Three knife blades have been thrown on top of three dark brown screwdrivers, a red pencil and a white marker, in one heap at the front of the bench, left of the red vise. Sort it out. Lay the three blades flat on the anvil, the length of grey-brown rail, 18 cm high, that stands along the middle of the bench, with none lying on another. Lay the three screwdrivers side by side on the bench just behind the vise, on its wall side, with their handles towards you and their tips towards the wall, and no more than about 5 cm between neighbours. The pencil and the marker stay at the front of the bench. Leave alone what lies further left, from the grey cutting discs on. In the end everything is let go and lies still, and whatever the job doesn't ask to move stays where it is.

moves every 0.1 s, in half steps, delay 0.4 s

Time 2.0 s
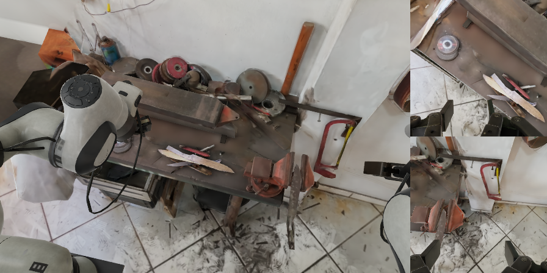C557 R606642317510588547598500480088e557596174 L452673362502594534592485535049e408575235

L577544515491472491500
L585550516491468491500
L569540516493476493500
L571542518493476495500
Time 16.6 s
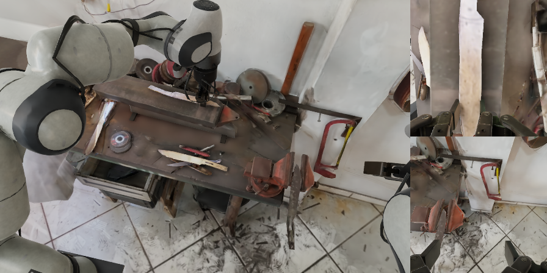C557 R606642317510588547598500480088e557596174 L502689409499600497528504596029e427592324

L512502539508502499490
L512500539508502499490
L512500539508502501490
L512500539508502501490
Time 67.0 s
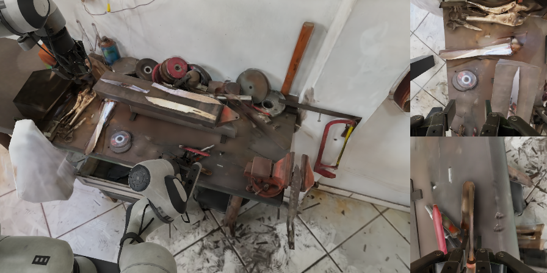C557 R488736369531581549465558426013e494632234 L401665416513599497526500597044e401573302

R501496492498500500486
R501496492498500500486
R501496492498500500487
R501496492498500500493
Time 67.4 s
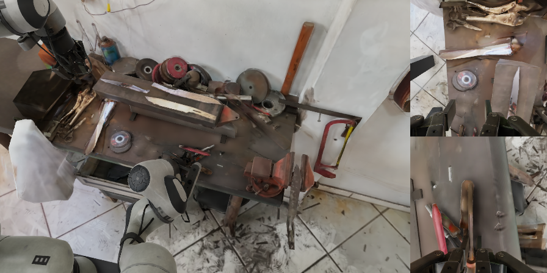C557 R488736369531581549464558427013e493633234 L401665416513599497526500597044e401573302

R501496492498500500494
R501496492498500500494
R501496492
R503496493
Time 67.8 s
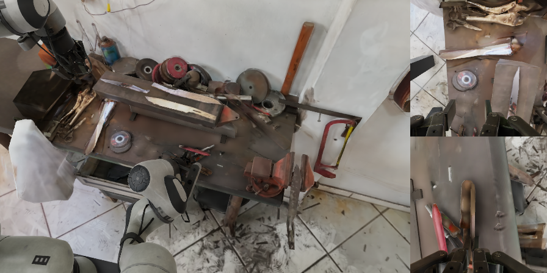C557 R488736369531581549464558427006e493633234 L401665416513599497526500597044e401573302

R503496493
R505496495
R505496495
R504496497
hold
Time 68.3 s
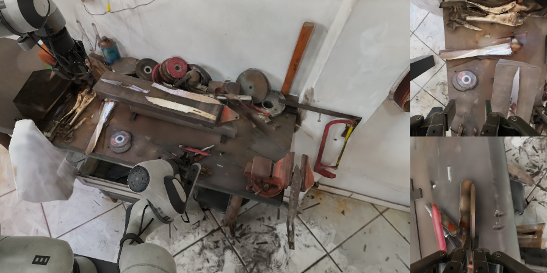C557 R488736369531581549464558427006e493633233 L401665416513599497526500597044e401573302

hold
hold
hold
hold
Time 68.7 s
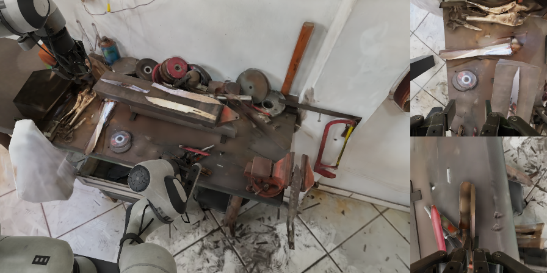C557 R488736368531582548463557427006e494632233 L401665416513599497526500597044e401573302

R500484502
R500466502
R504434501495494497494
R508406499491488495494
R526394496483476492494
R542392494474468490494
R567408490470462490494
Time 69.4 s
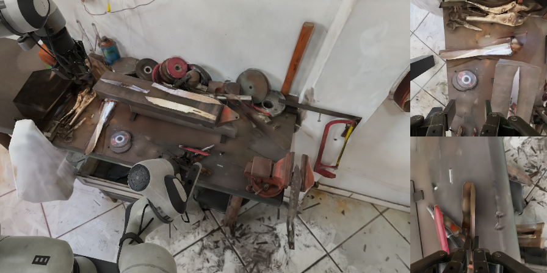C557 R488733368531582549463557427006e494630233 L401665416513599497526500597044e401573302

R585424490468460490494
R591442489469460492494e563382529
R590452493471460494494e563394531
R566464499479466495494
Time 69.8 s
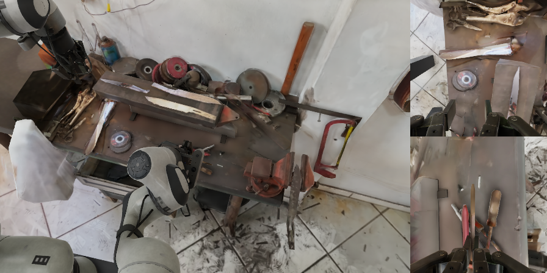C557 R492718369530583547476554420006e497620232 L401665416513599497526500597044e401573302

R563464505481466495494
R562462509483464494494
R552464513487468496494
R559460516486466498494
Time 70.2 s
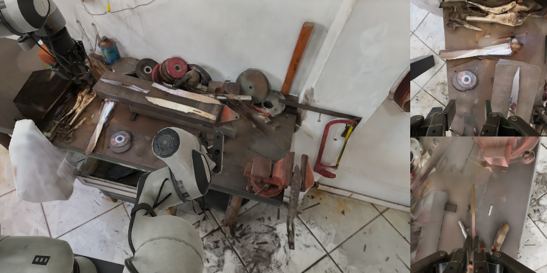C557 R507709367527588538494541409006e505604235 L401665416513599497526500597044e401573302

R565458517486464500494
R555460520488468500494
R560462526488466502494
R563466533486464502494
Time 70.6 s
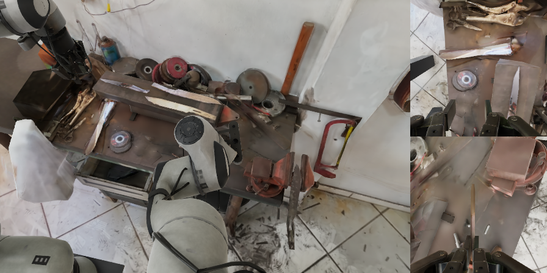C557 R519705366524591532512530405006e513594238 L401665416513599497526500597044e401573302

R553470535490468501494
R561474546488466502494
R564478552488464502494
R554480551490468501494
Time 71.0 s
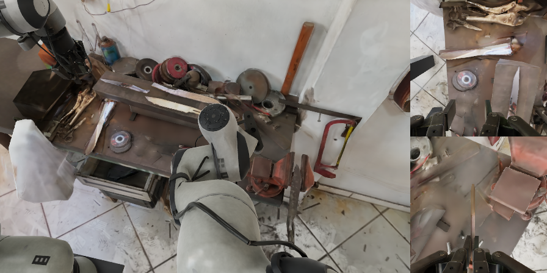C557 R529702366522593528526522406006e520587242 L401665416513599497526500597044e401573302

R555484559488466504494
R554486567488464504494
R542482569490468503494e539498563
R549480576492466503494
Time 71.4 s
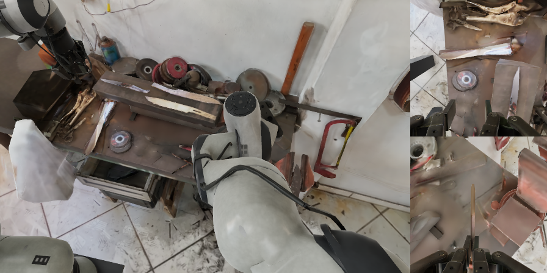C557 R540701369518595523542514410006e528582249 L401665416513599497526500597044e401573302

R556480579490464501494
R545482572492468501494
R553484575492466503494
R558484579492464503494
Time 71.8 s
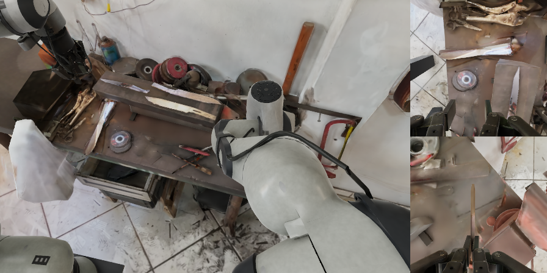C557 R551702373514597518556507417006e536580257 L401665416513599497526500597044e401573302

R551486574494468503494
R555490577492468503494
R562496580492464503494
R551500578494470503494
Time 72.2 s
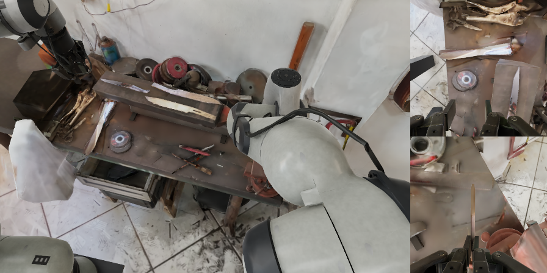C557 R560703378511599513570502428006e540580265 L401665416513599497526500597044e401573302

R553524577492468503494
R553548577492466501494
R541554573494470501494
R532576566492468499494
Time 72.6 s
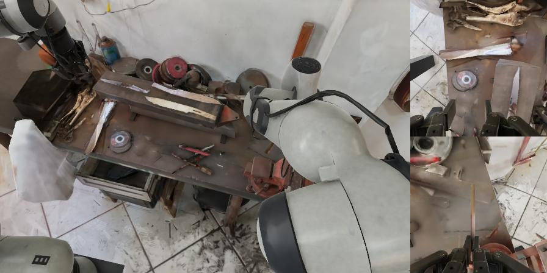C557 R571702384506600508583500444006e546582273 L401665416513599497526500597044e401573302

R519590560492466501494e481586592
R508582555494470501494e481580579
R506588554496476501494
R503588552498482500494
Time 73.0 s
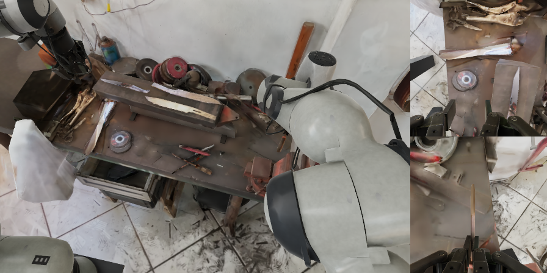C557 R577706387502600504590500456006e549585280 L401665416513599497526500597044e401573302

R501584548500486502494
R503568548502492502494
R507558550504496501494
R507548551506498501494
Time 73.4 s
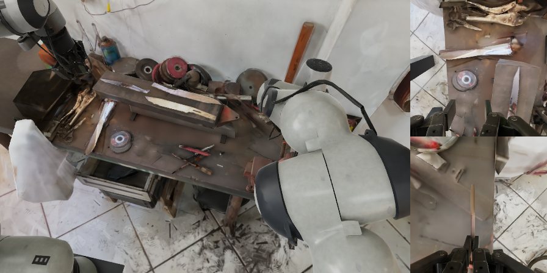C557 R579718388501600500596499471006e547592288 L401665416513599497526500597044e401573302

R506544554508500501494
R505540552508500501494
R505538552508500501494
R505536550508500501494
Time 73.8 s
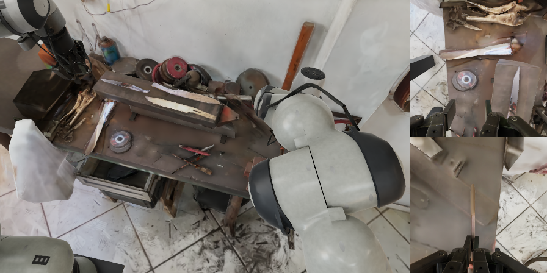C557 R578727387500600496597499475006e547598293 L401665416513599497526500597044e401573302

R505534550508502501494e492544529
R505534550508502501494e492544529
R507532550508502499494
R509526549508500499494
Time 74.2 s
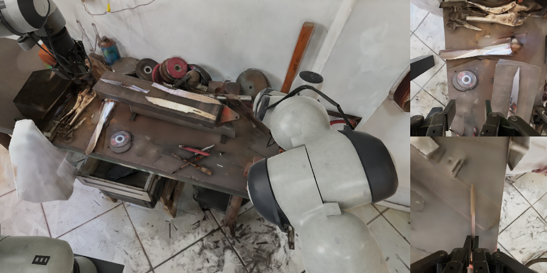C557 R578731388500600496597499476006e546600295 L401665416513599497526500597044e401573302

R509520549510500499494
R509514549510500499494
R509512547508502499494
R508512545508502499494
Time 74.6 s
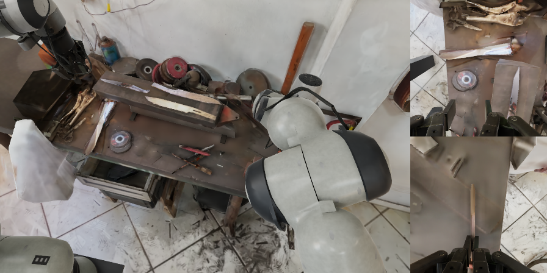C557 R578734388499600496597500476006e546602296 L401665416513599497526500597044e401573302

R508512545508502499494
R508512541508500499494
R506510531
R501506520
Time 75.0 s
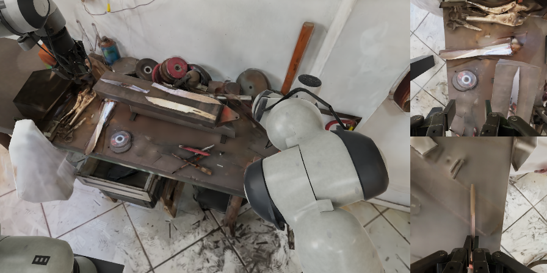C557 R578735388499600496597500476006e545603296 L401665416513599497526500597044e401573302

R497500510
R494496503
R494494499
R497494496
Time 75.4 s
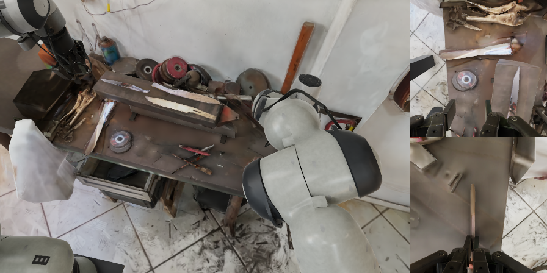C557 R579736393500600499597500475006e545606298 L401665416513599497526500597044e401573302

R497494494
R497494494
R497494494
R497494494
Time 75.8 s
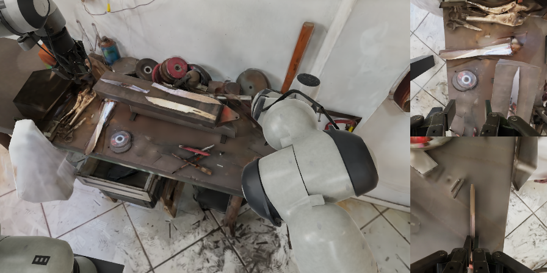C557 R579737395500600500597500476006e545607299 L401665416513599497526500597044e401573302

R497494494
R497494494
R497494494
R497496494
R497498494
R499500492
R501500494
R501500496
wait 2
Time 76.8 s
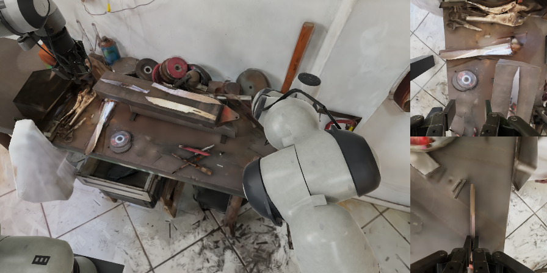C557 R579736395500600500597500476006e546606299 L401665416513599497526500597044e401573302

hold
R500500500500500498526
R500500500500500498526
R500500500500500498526
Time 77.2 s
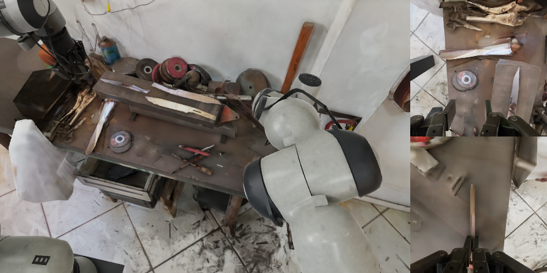C557 R579736394499600500597501475006e546606298 L401665416513599497526500597044e401573302

R500500500500500498514
hold
hold
hold
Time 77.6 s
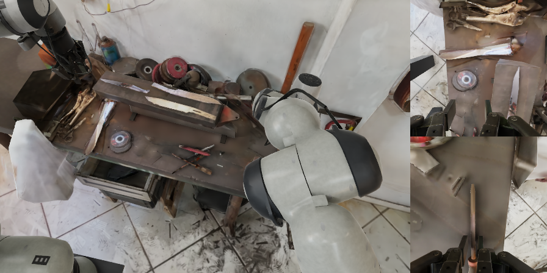C557 R579736394499600500597501475024e546606298 L401665416513599497526500597044e401573302

hold
R504502497
R504502497
R506502499
R504502499
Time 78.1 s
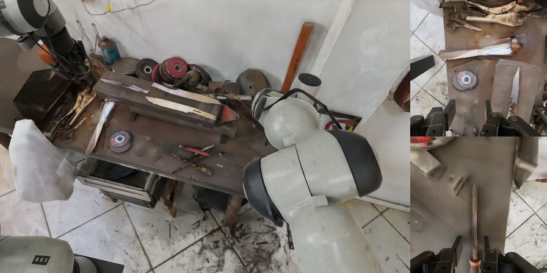C557 R578736394499600500597501476032e545606298 L401665416513599497526500597044e401573302

R504486499
R504472499
R502434500498492500500
R497400496498484500500
R475376481498468502500
R453366468497456507500
R428392450497452508500
R416424437495454507500e492430426
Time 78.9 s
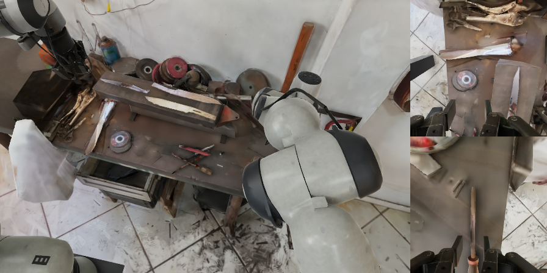C557 R580733395501600501597499478032e545604297 L401665416513599497526500597044e401573302

R418452435495458505500e487446435
R420474433494460503500
R420486437496458503500
R425488444498460502500
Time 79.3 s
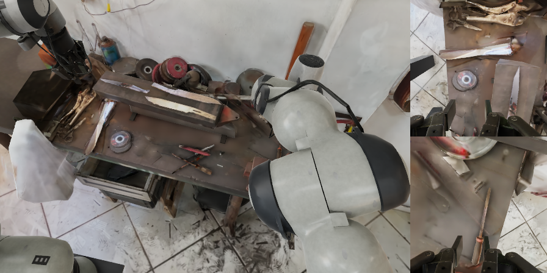C557 R574715394501600502600499496032e546595289 L401665416513599497526500597044e401573302

R428486448500460502500
R426482448502460502500
R426480450502460502500
R422482450503460504500
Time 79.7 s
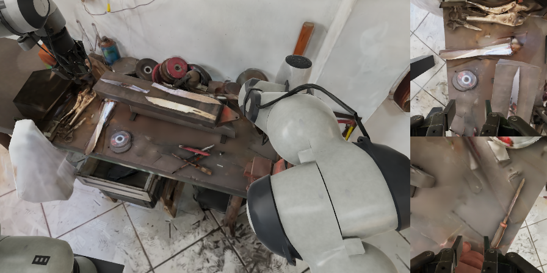C557 R560712385499600501599501516032e544588281 L401665416513599497526500597044e401573302

R419482453501458504500e502474455
R421484457501460504500e500478460
R420488463502460502500
R419494467502460502500
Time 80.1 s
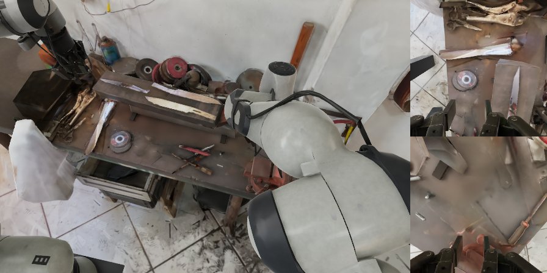C557 R549711378499600501594500534032e543584275 L401665416513599497526500597044e401573302

R421496473502460502500
R418504479502460502500
R413508486502458502500
R416510490502460502500
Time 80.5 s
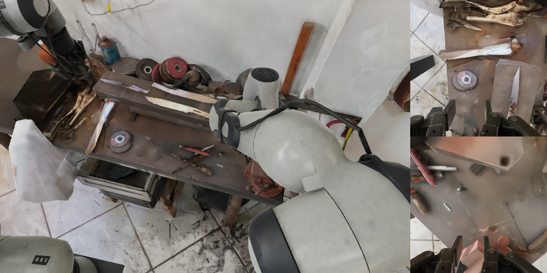C557 R535710372498600500586501551032e542582269 L401665416513599497526500597044e401573302

R413514498504460501500
R416516506504462501500
R423518513504464499500
R438516519502470500500e459530512
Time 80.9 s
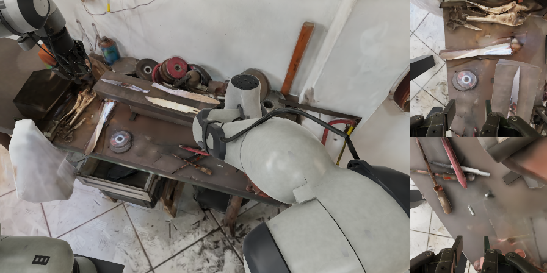C557 R521711367497600501573502569032e539581267 L401665416513599497526500597044e401573302

R449518525502476498500e456534514
R458522528502480498500
R458522528502484498500
R459522526500486500500
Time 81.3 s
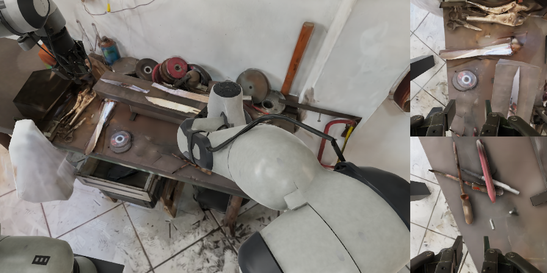C557 R510713364495600501561502579032e538582266 L401665416513599497526500597044e401573302

R461520524500488500500
R463518523500488502500
R465518521500490502500
R465516521500490502500
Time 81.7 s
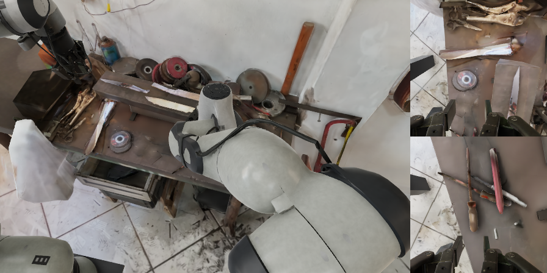C557 R506714365497600502553500585032e535584266 L401665416513599497526500597044e401573302

R465516523500492502500
R471514522500494502500
R475514524
R481514523
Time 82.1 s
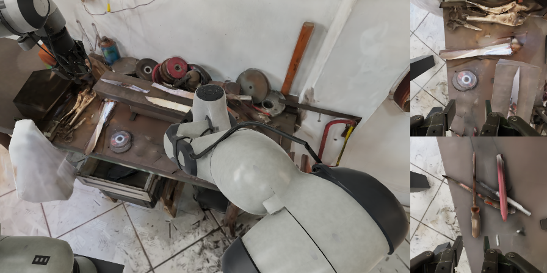C557 R502715364497600502548499588032e533585267 L401665416513599497526500597044e401573302

R483512523
R483512523
R481512523
R485510520
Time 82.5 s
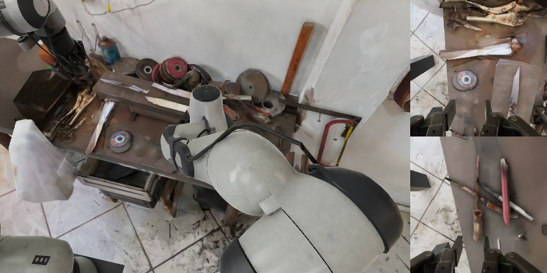C557 R501716365497600502547499588032e532586267 L401665416513599497526500597044e401573302

R490510516
R497506508
hold
R502494498
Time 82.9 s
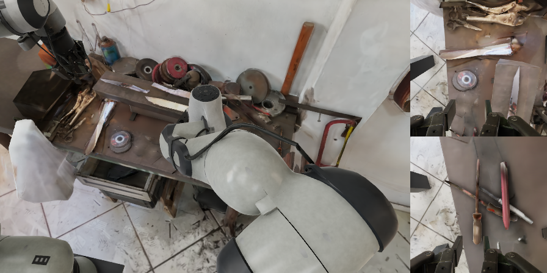C557 R499716366496600503546499589032e531587268 L401665416513599497526500597043e401573302

R501492496
R499492494
R499492492
R499494492
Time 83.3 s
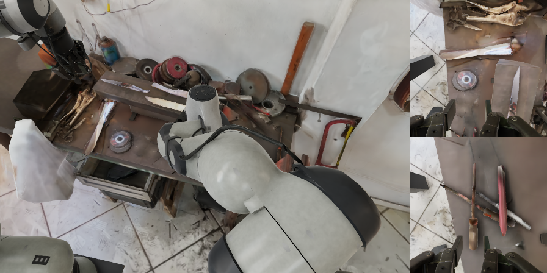C557 R499718368497600503546499589032e529589269 L401665416513599497526500597043e401573302

R499494492
R499494492
R499494492
R499494492
R501494494
R503498493
R505500493
R505502495
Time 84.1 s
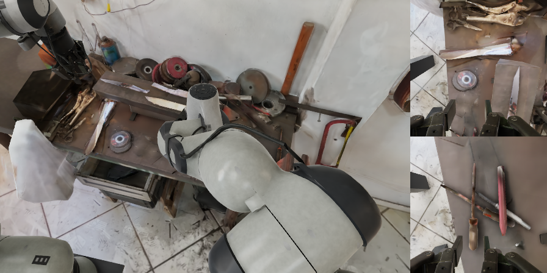C557 R498717368497600502546499589032e529589269 L401665416513599497526500597043e401573302

R503502495
hold
hold
hold
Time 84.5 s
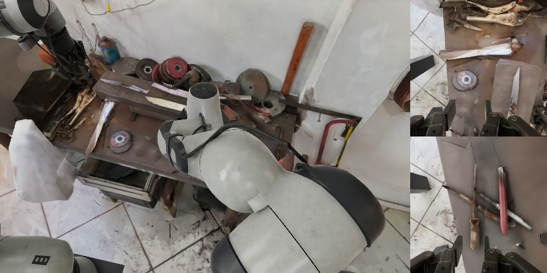C557 R498717367496600502546500589032e530588269 L401665416513599497526500597043e401573302

hold
R497522505
R495544505
R495564507502498500500
R496576513
R501576520
R503572524
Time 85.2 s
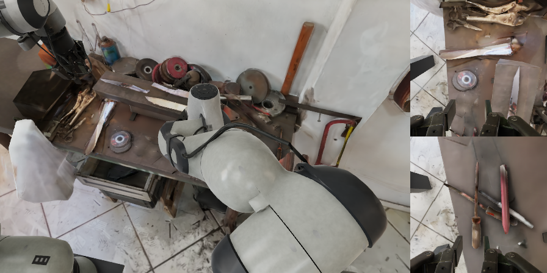C557 R498718366496600501546501589032e530589269 L401665416513599497526500597043e401573302

R502564526e456552520
R500556526e458550518
R498548529504498497500
R496538531506498497500
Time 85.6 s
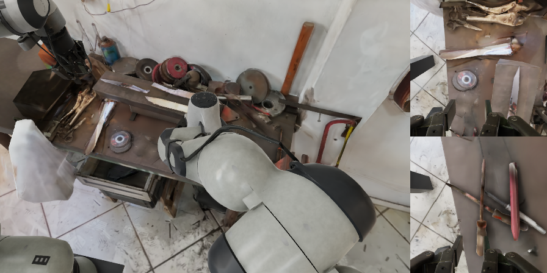C557 R497724365495600501545502589032e528590270 L401665416513599497526500597043e401573302

R495536533506498497500
R492536531506498497500
R492538529
R492538529
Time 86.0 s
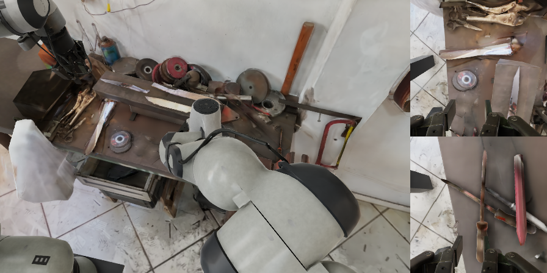C557 R498730364494600500545503589032e526594272 L401665416513599497526500597043e401573302

R494534529e465542509
R494530531e467540509
R496524531
R498524529503500495500
